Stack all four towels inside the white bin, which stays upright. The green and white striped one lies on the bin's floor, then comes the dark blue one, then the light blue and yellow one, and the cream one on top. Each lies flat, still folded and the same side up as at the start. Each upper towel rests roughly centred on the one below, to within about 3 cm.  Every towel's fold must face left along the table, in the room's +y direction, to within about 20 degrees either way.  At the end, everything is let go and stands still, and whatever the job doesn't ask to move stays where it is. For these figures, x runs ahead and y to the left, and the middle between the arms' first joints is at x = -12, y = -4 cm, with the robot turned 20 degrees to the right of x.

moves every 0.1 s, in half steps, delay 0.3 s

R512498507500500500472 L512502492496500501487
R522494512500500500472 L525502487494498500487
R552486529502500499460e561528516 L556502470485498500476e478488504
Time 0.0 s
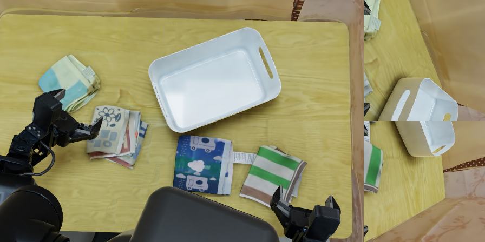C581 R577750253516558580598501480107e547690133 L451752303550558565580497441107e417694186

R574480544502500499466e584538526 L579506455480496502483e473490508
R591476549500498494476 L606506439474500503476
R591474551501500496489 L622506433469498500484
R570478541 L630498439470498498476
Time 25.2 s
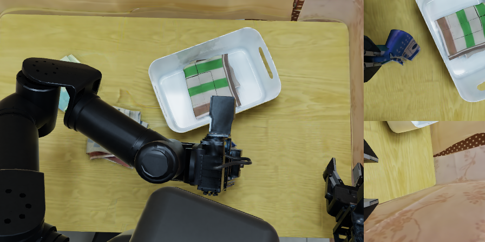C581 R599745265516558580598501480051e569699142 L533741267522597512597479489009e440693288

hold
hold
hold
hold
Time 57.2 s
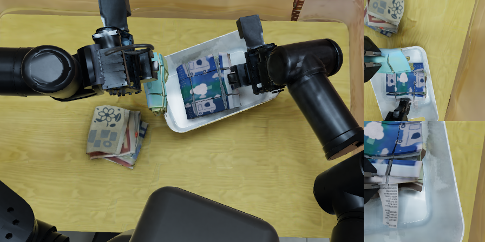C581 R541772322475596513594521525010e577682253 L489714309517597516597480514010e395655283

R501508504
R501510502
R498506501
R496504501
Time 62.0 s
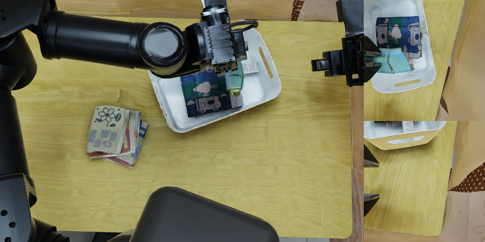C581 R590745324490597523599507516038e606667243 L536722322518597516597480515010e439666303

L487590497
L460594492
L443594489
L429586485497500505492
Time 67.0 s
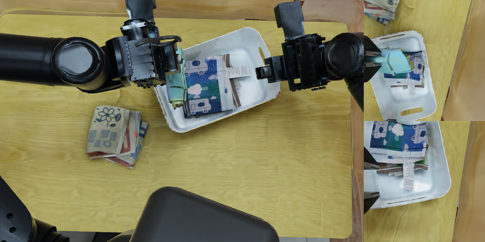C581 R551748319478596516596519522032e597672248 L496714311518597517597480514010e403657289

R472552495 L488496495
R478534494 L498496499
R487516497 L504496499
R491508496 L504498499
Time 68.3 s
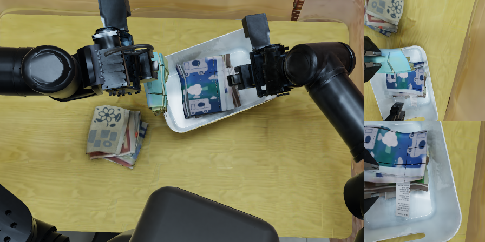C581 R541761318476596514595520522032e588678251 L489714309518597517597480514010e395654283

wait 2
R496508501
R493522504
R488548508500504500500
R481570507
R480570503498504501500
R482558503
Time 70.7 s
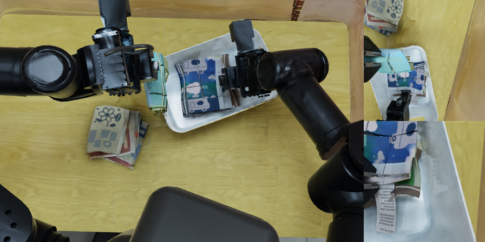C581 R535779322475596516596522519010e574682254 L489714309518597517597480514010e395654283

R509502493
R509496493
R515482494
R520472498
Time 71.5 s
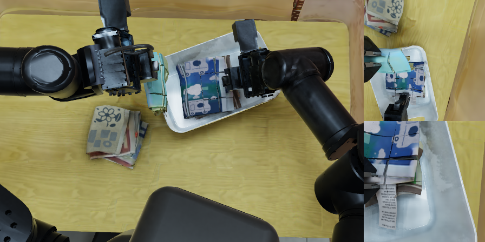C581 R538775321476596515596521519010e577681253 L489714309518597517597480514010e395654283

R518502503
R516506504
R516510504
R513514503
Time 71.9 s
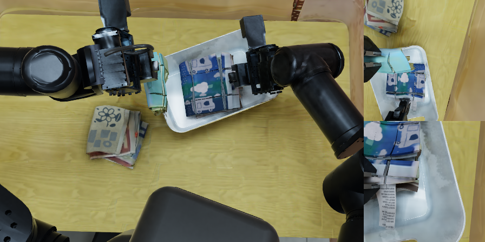C581 R541773322476596515596521519010e580679254 L489714309518597517597480514010e395654283

R509514502
R507512502
R504510501
R502506499
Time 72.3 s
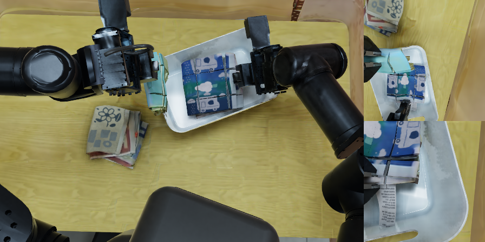C581 R544775323477596515596521519010e579679254 L489714309518597517597480514010e395654283

R500506500
R498508501
R498510501
R500500500
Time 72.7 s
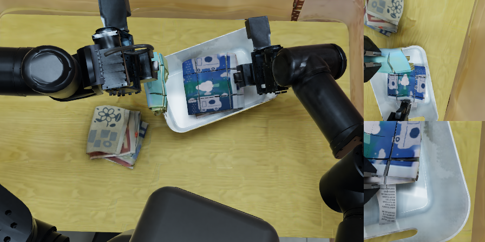C581 R544776323477596515596520519010e578679254 L489714309518597517597480514010e395654283

R500500500
hold
hold
hold
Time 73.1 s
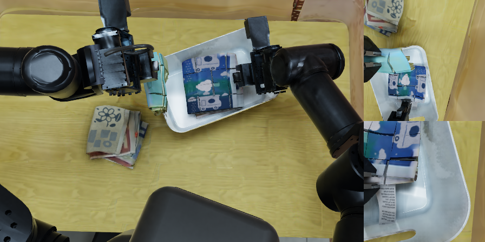C581 R544777323477596515596520519010e577679254 L489714309518597517597480514010e395654283

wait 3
R502500499500498500491
R504500501500494500491
R506502500500492500491
R506502500500492500491
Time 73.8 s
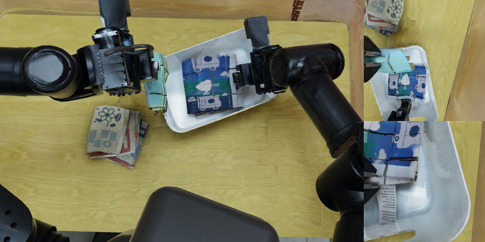C581 R544777323476596515596521520010e576679255 L489714309518597517597480514010e395654283

R504488501500496500521
R502472501499498498521
R504440501502500499520
R507416504502500499507
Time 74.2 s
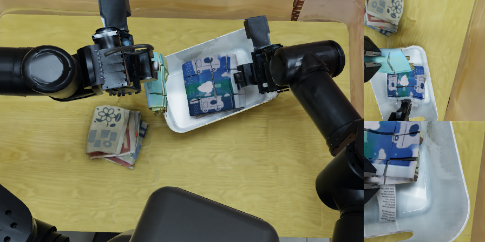C581 R544777323476596514595521524012e578678255 L489714309518597517597480514010e395654283

R537408506504502499506
R556408507505504496505
R595428505507506494507
R614444506507508494505
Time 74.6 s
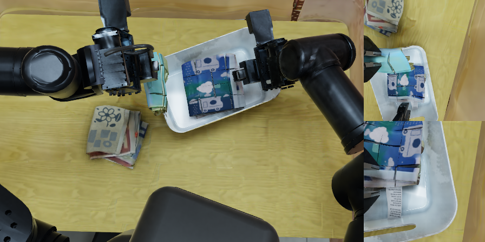C581 R546763323477596514595519524032e586674253 L489714309518597517597480514010e395654283

R630458503506510490500
R632460503507508490500
R619466502508508492500
R608470501506508492500
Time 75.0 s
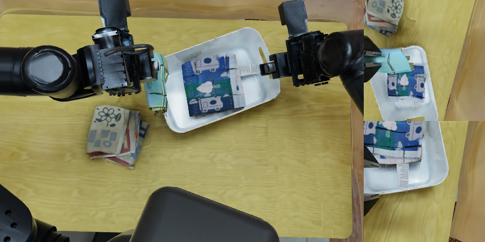C581 R567752323483597518597514520038e598668249 L489714309518597517597480514010e395654283

R574482498505504495500
R548486499503502495500
R520494498
R508498500
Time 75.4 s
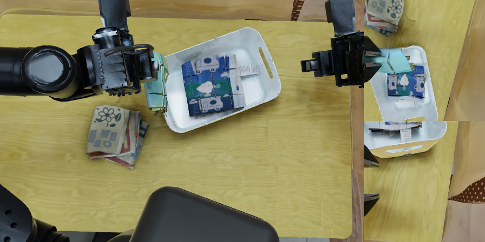C581 R588746324489597523598508516038e606664244 L489714309518597517597480514010e395654283

hold
hold
hold
L507500502
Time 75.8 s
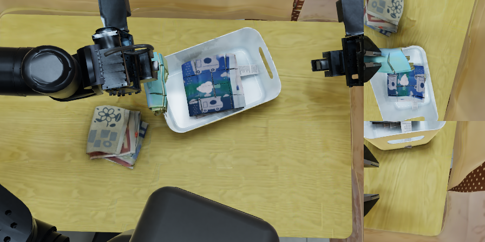C581 R590745324490597523599506516038e608663243 L489714309518597517597480514010e396654283

L516500506
L537502513
L553504518
L579506524
L593508528500502500492
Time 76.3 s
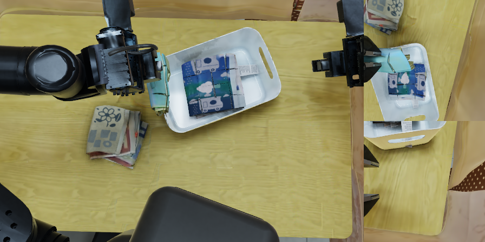C581 R590745324490597523599506515038e608663243 L493714309518597516597480514010e400656287

L611510531
L618510537
L622510536
L620510537500502500492
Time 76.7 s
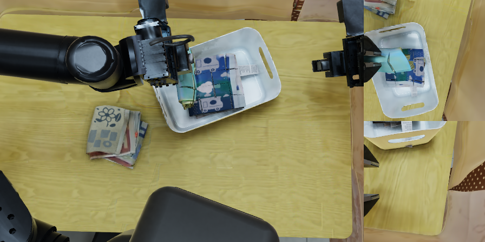C581 R590745324490597523599506515038e608663243 L511716315518597516597479513010e416661296

L609520534e611496525
L598530531e602494515
L572548526
L555560520
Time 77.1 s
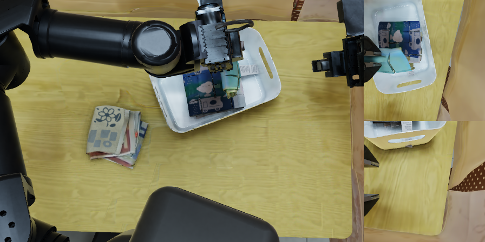C581 R590745324490597523599506515038e608663243 L536719321519597515597479513010e438664303

L522570512
L499576502
L470574498
L454568492499502504492
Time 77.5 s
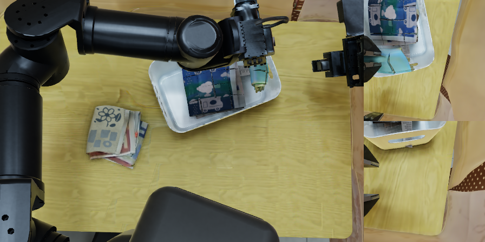C581 R590745324490597523599506515038e608663243 L547730325520597516597478512010e450666304

L437554491
L430544488
L426538488499500504492
L423540486
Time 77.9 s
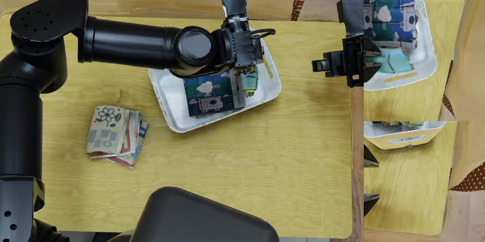C581 R590745324490597523599506515038e608663243 L540741324518597516597480512010e447670302

L428544487499500504492
L428550487500500506492
L434554487500500506492
L439560488498500507492e462526477
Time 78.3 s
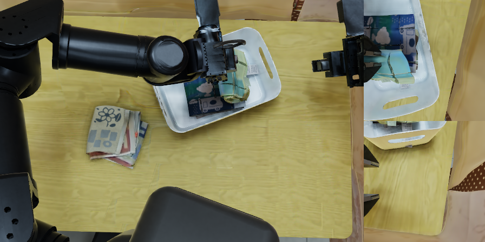C581 R590745324490597523599506515038e608663243 L527748322517597516598481512010e436672300

L447562490e471530477
L454562490
L465550495
L472544495499498504492
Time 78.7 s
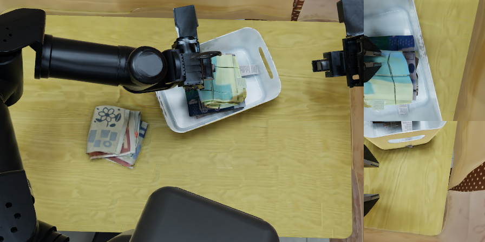C581 R590745324490597523599506515038e608663243 L516759320514598515598485511010e429675297

L481532497
L487524497
L494512500
L496506499
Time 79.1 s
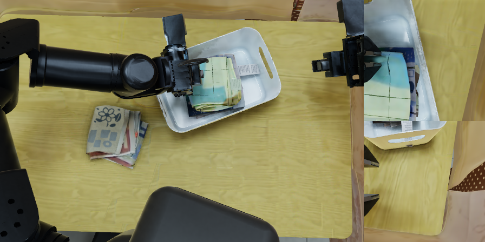C581 R590745324490597523599506515038e608663243 L511767319513598515598486512010e427678295

L498504501
L498504501
L496504499
L496502499
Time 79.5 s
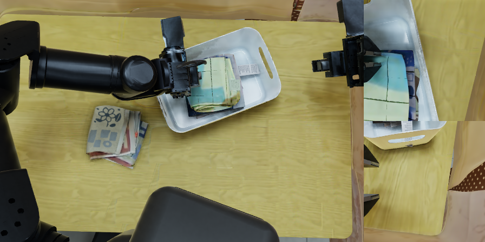C581 R590745324490597523599506515038e608663243 L510768319512598515598486512010e427678295

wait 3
L498488501500500500522
L500474500500500500522
L491448496500502500518
L484430496499504498506
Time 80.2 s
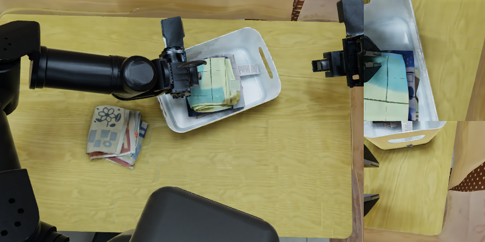C581 R590745324490597523599506515038e608663243 L510768319512598515598486512012e426678295

L454432486501506498500
L432442473501508496500
L404464460497512497500
L390478456497514497500e395462438
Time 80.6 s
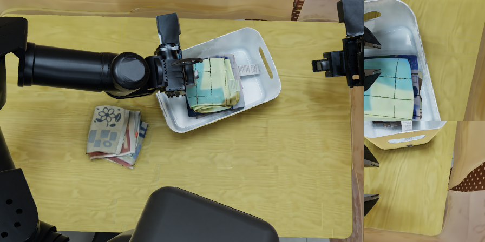C581 R590745324490597523599506515038e608663243 L505758317513598514599486510030e418673293

L383498454499514498500e401464428
L385512447497512497500
L385530445495512497500
L384542449496512499500
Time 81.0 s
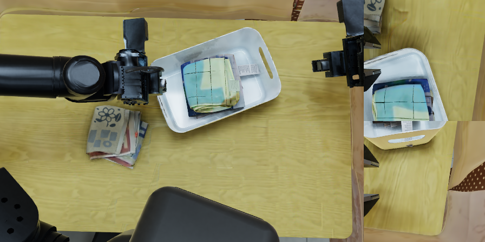C581 R590745324490597523599506515038e608663243 L484753308516598512599483500030e400665284

L385550447496512499500
L388552448496512499500
L396550454496510501500
L408544459496508501500
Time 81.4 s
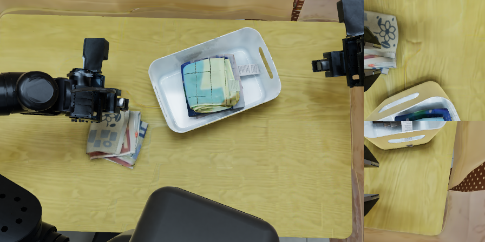C581 R590745324490597523599506516038e608663243 L463760298521597509597480490030e387657271

L436532470496506501500
L455522479498504501500
L481508491
L491502496
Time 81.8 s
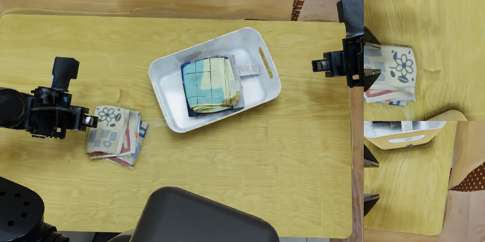C581 R590745324490597523599506516038e608663243 L445769291521598505597480484030e382652265

hold
hold
hold
L502510501
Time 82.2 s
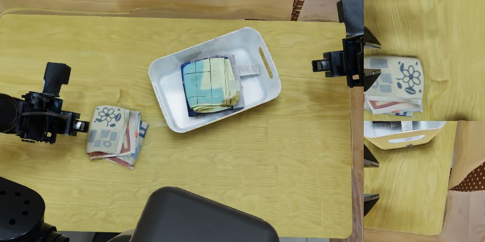C581 R590745324490597523599506516038e608663243 L443770289522597505596479483030e382652264

L504522501
L509544502
L513562501
L512560499
L510550497
L506532498
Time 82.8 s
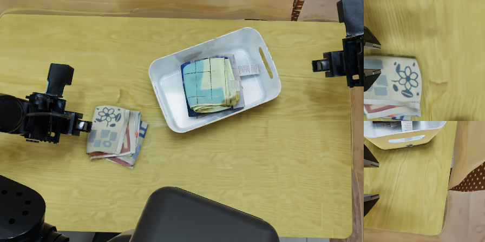C581 R590745324490597523599506516038e608663243 L444777291522597506596479483030e384656266

L504520499
L502512499
L502510499
L502508499
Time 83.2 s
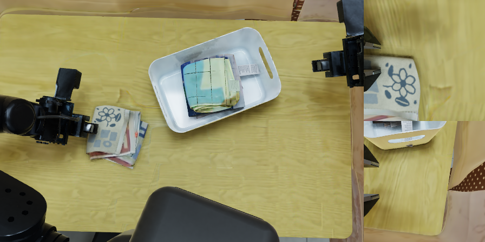C581 R590745324490597523599506516038e608663243 L445784290522597505596479483030e387661270

L502506499
L502504499
L502504499
L501504498
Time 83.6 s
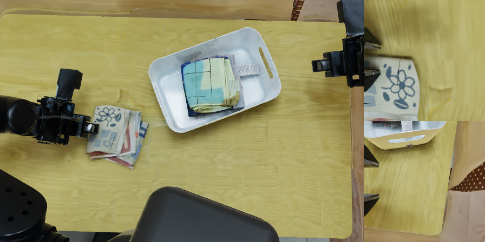C581 R590745324490597523599506516038e608663243 L446785290522597505596479483030e388662270

L501504498
L501506498500500500470
L501506498498500501470
L498504499499500502480
L493502498499500502491
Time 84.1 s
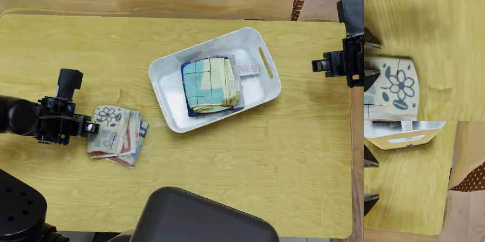C581 R590745324490597523599506516038e608663243 L447786290523597505596478483021e388663270

L495502497501500502491
L495502497501500502491
L495490497
L497478497
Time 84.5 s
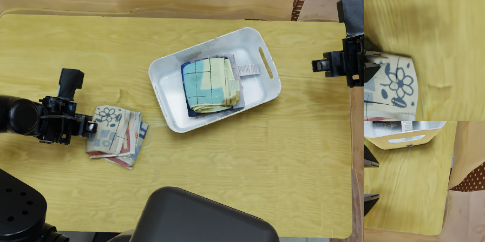C581 R590745324490597523599506516038e608663243 L447786291522597505596479483010e388663270

L510450497
L525428499
L540418501
L548418501
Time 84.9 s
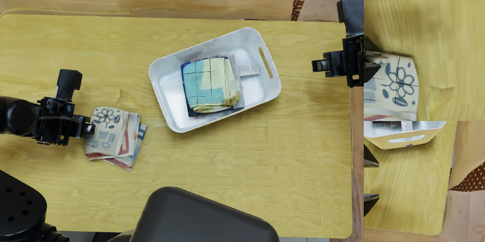C581 R590745324490597523599506516038e608663243 L446782289521598504597480484010e386660269

L556418499
L558418498
L557416496
L555416497
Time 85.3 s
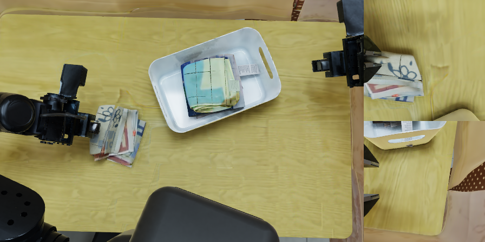C581 R590745324490597523599506516038e608663243 L454766288520598504597480484010e384655267

L546414500
L535414500
L522434504
L516454504
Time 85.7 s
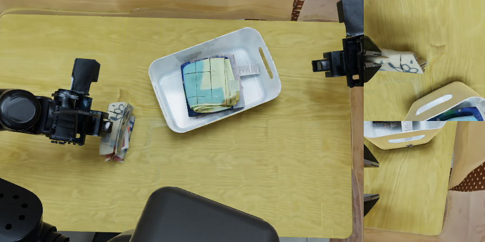C581 R590745324490597523599506516038e608663243 L464750286521598504597480484010e383651266

L507478504
L505494503
L502504501
L502506501
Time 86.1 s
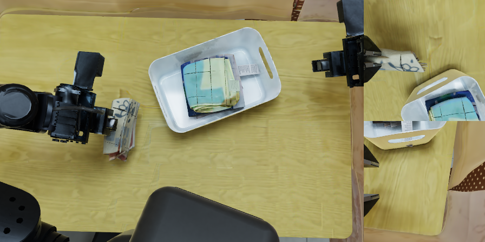C581 R590745324490597523599506516038e608663243 L467741286521598505597480484010e382649265

L500500500
L500500500
hold
hold
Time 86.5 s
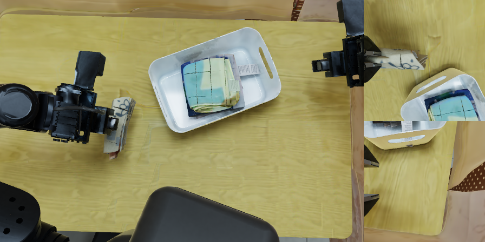C581 R590745324490597523599506516038e608663243 L467741286521598505596480483010e382649265

hold
hold
hold
hold
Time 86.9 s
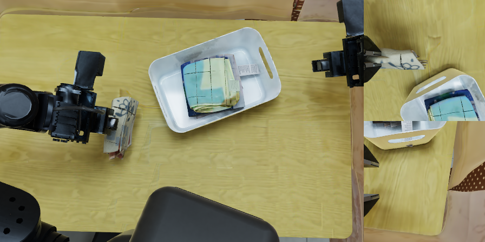C581 R590745324490597523599506516038e608663243 L467741287521598505597480483010e382649265

hold
hold
hold
hold
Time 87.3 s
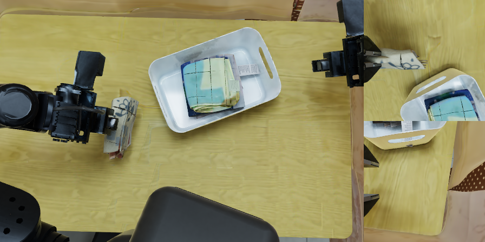C581 R590745324490597523599506516038e608663243 L467741287521598505597480483010e382649265

hold
hold
hold
hold
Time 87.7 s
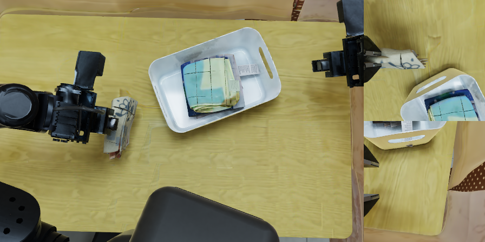C581 R590745324490597523599506516038e608663243 L467741287521598505596480483010e382649265

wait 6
L502490501
L505482503
L510460507
L515444510502498499492
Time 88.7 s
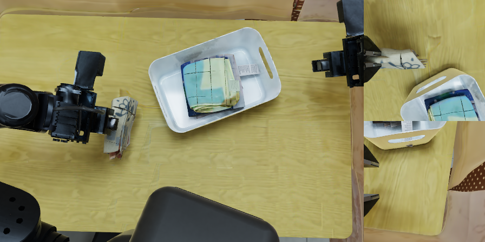C581 R590745324490597523599506516038e608663243 L467741286521598505597480484010e382649265

L526424520502496499492
L534412524502496499492
L553412535506494498492
L567420539506492498492
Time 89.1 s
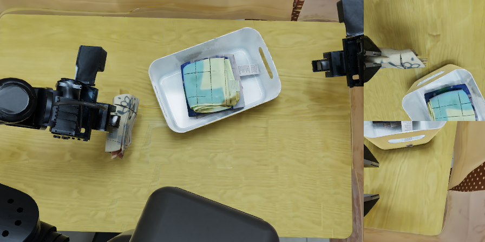C581 R590745324490597523599506516038e608663243 L470731287521598503597480486010e383648266

L585440545504490499492
L595456550504490499492
L607476555501488498492
L614488559501486498492
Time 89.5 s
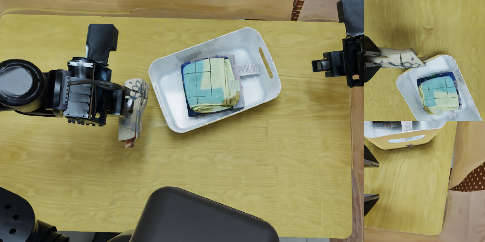C581 R590745324490597523599506516038e608663243 L482716294520598506598481492010e389651275

L616496559500486500492e611556577
L618498558500486500492e616548567
L619502556499484498492
L616502559500484500492
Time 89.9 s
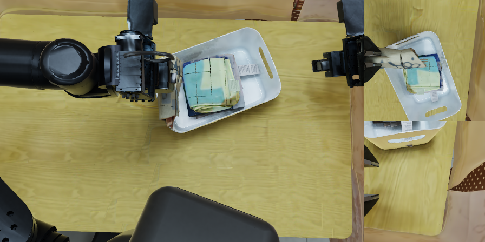C581 R590745324490597523599506516038e608663243 L504713306519598509598481501010e408659291

L614500557500484500492
L612502558502484499492
L597516550502486499492e602486521
L583530543501488502492e589486513
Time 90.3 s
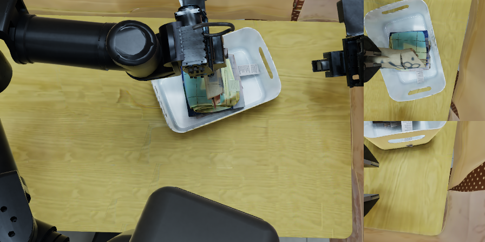C581 R590745324490597523599506516038e608663243 L527714317519598510597480513010e431665301

L551544535501492504492
L534552524501494502492
L498560509
L476562494
